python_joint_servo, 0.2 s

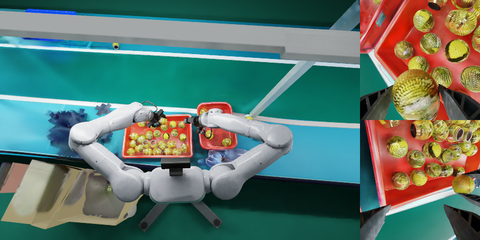R joints 30 -33 -50 -122 -22 -16 22, 364 -80 210, 23 52 -82, -2 85 53, 69. L joints -20 -42 46 -105 -15 -12 -32, 398 93 163, 9 -49 -87, -59 68 -44, 55. Camera -14 -18 1310, 34 0 -94, -3 -100 -1
right.servo_j([0.529, -0.574, -0.878, -2.134, -0.387, -0.281, 0.382])
right.gripper.move(0.069)
left.servo_j([-0.354, -0.738, 0.807, -1.827, -0.256, -0.216, -0.551])
left.gripper.move(0.055)

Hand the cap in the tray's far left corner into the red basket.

right.servo_j([0.428, -0.658, -0.828, -2.130, -0.431, -0.152, 0.276])
right.gripper.move(0.070)
left.servo_j([-0.224, -0.769, 0.733, -1.776, -0.525, -0.177, -0.481])
left.gripper.move(0.025)
